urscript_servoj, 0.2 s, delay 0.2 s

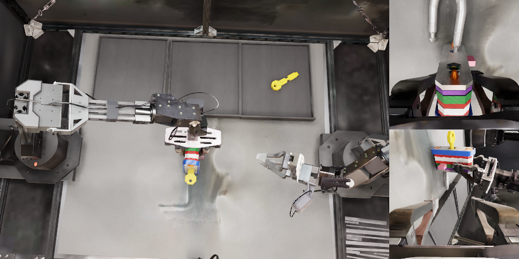R joints 36 -24 74 -108 48 51, -21 -169 144, 20 91 -37, 14 35 93, 48. L joints 6 23 0 -13 71 -78, -4 23 85, -25 -1 -97, 1 -100 0, 38. Camera -164 10 1061, 23 1 -97, 5 -100 0
servoj([0.6254, -0.4230, 1.2980, -1.8862, 0.8393, 0.8819]) # right
rq_move(20) # right
servoj([0.1029, 0.3987, -0.0026, -0.2325, 1.2360, -1.3625]) # left
rq_move(69) # left

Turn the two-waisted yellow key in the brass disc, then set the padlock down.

rq_move(17) # right
servoj([0.0994, 0.3715, 0.0554, -0.2371, 1.1940, -1.3507]) # left
rq_move(255) # left
